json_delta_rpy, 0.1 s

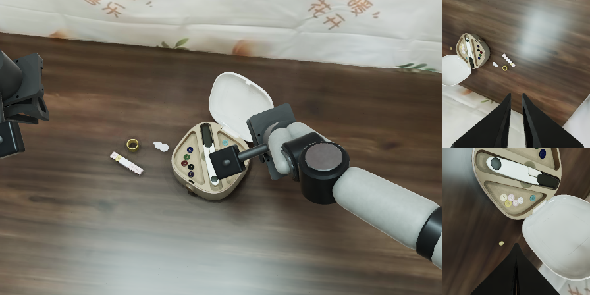R 510 4 89, 35 20 -92, 80 45 40, 0. L 449 334 232, 1 -29 -96, -28 92 -28, 15. Camera 21 21 1118, 42 5 -91, 12 -99 0

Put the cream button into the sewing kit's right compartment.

{"right": {"position": {"x": 3.5, "y": -11.8, "z": -10.6}, "rotation": {"roll": 0.5, "pitch": -0.7, "yaw": -0.3}}, "left": {"grip": 0.17}}
